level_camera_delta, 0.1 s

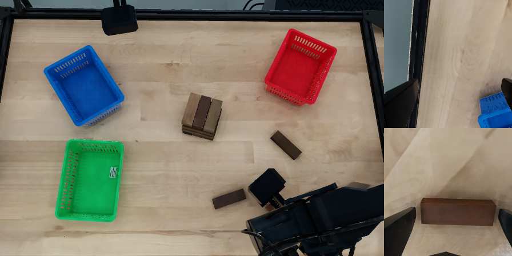R 202 687 20, 0 100 0, -65 0 76, 79. L -132 596 430, 2 100 1, 19 1 -98, 79. Camera 708, 3 96 29, 100 -3 0

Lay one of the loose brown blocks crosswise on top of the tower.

R500505501500500500501 L500500500500500500501
